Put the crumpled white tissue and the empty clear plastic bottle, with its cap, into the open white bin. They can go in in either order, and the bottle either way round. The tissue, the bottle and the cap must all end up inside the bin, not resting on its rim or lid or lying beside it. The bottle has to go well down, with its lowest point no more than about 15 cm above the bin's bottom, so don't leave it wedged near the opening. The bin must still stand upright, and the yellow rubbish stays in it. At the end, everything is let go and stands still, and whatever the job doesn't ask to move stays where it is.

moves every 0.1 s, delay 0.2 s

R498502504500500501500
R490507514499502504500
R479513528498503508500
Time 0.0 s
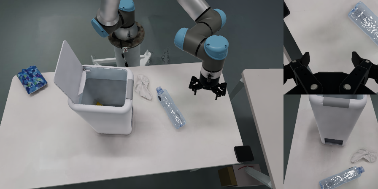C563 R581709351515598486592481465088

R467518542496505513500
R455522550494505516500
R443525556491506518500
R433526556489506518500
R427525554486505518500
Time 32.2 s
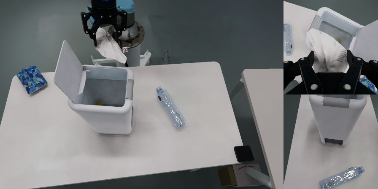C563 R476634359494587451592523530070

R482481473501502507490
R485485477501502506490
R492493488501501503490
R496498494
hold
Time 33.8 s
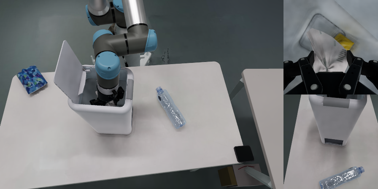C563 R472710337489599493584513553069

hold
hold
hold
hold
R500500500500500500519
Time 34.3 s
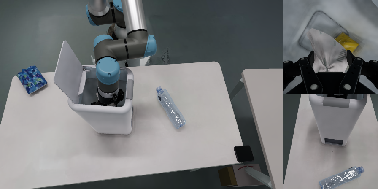C563 R472715338490599496583511554069

R500500500500500500519
R500500500500500500519
R500500500500500500512
R501491501
R502483501
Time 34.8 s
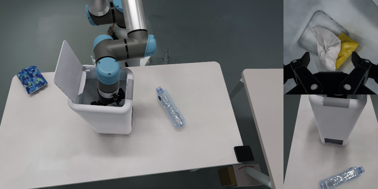C563 R472715338490599496583511554088

R503467500499497499500
R503458499497496499500
R503444499494493498500
R503437499492492497500
R505431498489490495500
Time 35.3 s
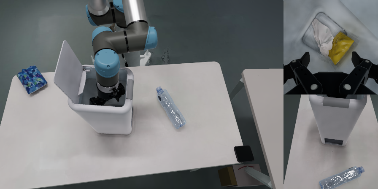C563 R473702338491599493581512557088

R506431497488490495500
R510433497485490494500
R514434496483489494500
R521440497480490494500
R526446497480491495500
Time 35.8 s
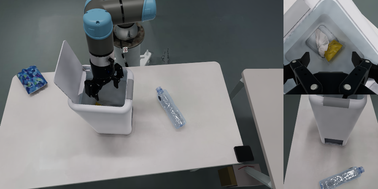C563 R477671337502596472572518567088

R536453498479495496500
R542456498478497496500
R549460500479502497500
R552461501480505498500
R547467502484507499500
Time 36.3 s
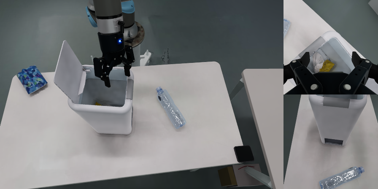C563 R493650336511581442569536563088

R540473502487507500500
R521485501494504500500
R509493501
hold
hold
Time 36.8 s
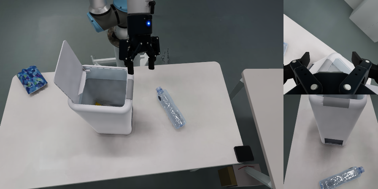C563 R508640336506570429573545551088

hold
R501501499
R506509497500500499500
R513520494499500497500
R521534492499501496500
R527544492499501495500
R531554493500501494500
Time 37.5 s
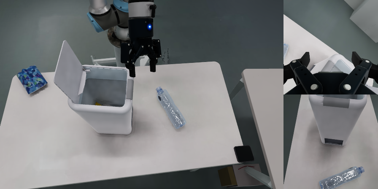C563 R511645334508569428575543550088

R533562495500501493500
R535568499500501492500
R535572505499501491500
R533575512499501491500
R531576518500501490500
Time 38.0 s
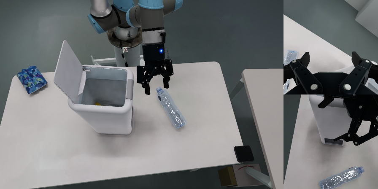C563 R526672333514567427580535548088

R527574524500501490500
R522570530500501490500
R516566535501501490500
R511560539501501490500
R506554541501501490500
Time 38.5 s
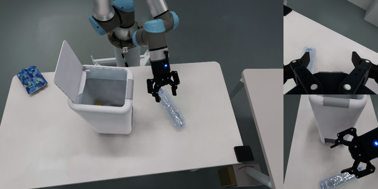C563 R538705344523564427586522547088

R502546542501501490500
R498538540502501491500
R495531538502501492500
R494524535502500493500
R493518531501500494500
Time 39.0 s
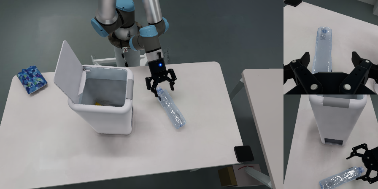C563 R538724362532561428589508545088

R494513525501500495500
R495509519501500496500
R496505511
R499502505
R500501502
